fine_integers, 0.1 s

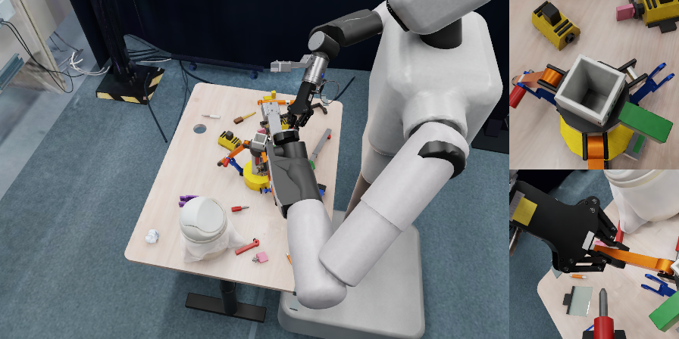R 254 -98 257, 17 81 -56, 66 -52 -54, 15. L 307 9 182, 23 -37 -90, -91 -41 -6, 12. Camera 214 696 1121, 11 -59 -80, -98 -19 0
25424,-9845,25722,-21177,-7061,-5975,1460,30670,935,18158,24112,-15923,6027,1189

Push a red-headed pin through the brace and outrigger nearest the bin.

25430,-9840,25719,-21173,-7072,-5963,0,30692,864,18488,24109,-15931,6019,0
